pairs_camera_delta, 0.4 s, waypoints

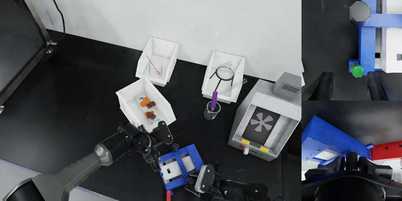R 137 277 682, -65 12 75, -42 77 -48, 22. L 15 182 725, 32 40 86, 35 79 -50, 33. Camera 790, 1 -54 -84

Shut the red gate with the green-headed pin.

R: position x=+0 y=+0 z=+0 rotation rx=-0.2 ry=-0.1 rz=-0.6 grip=-22 | L: position x=+7 y=+9 z=+14 rotation rx=+0.5 ry=+0.3 rz=+0.9 grip=+1
